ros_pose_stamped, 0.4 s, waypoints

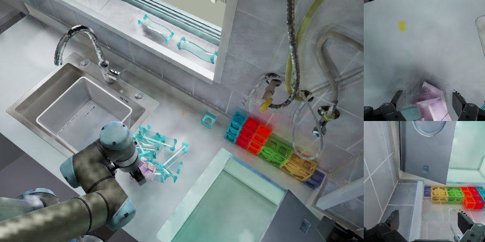R 377 -285 628, 48 -3 -87, 1 100 -3, 88. L 310 257 230, 0 0 -100, 31 95 0, 75. Camera 166 -47 1156, 39 27 -88, 56 -83 0
right_pose: {position: {x: 0.3767, y: -0.2854, z: 0.6284}, orientation: {x: -0.002, y: 0.968, z: -0.017, w: 0.250}}
right_gripper: {position: 0.0876}
left_pose: {position: {x: 0.3104, y: 0.2565, z: 0.2303}, orientation: {x: 0.159, y: 0.987, z: -0.002, w: 0.001}}
left_gripper: {position: 0.0748}

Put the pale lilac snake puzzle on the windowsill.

left_pose: {position: {x: 0.3103, y: 0.2565, z: 0.2213}, orientation: {x: 0.159, y: 0.987, z: -0.002, w: 0.001}}
left_gripper: {position: 0.0747}
